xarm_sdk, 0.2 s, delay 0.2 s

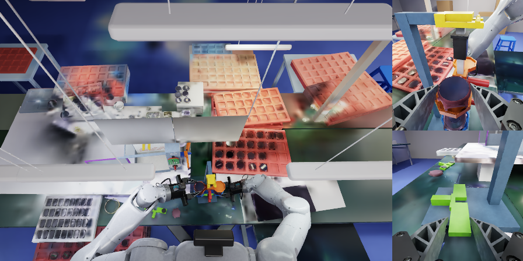R 337 -76 25, -11 92 -38, 99 12 0, 30. L 302 39 258, 30 -86 -41, -95 -32 -2, 45. Camera 30 56 1284, 49 0 -87, 1 -100 1
right.set_servo_cartesian([337.1, -76.2, 25.5, 180.0, -67.8, 96.8])
right.set_gripper_position(307)
left.set_servo_cartesian([301.6, 38.5, 257.9, -177.0, -65.7, -74.2])
left.set_gripper_position(459)

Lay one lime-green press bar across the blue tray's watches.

right.set_servo_cartesian([337.2, -76.1, 25.2, 179.8, -67.9, 97.0])
right.set_gripper_position(0)
left.set_servo_cartesian([303.7, 36.8, 249.2, -177.0, -65.8, -73.9])
left.set_gripper_position(4)
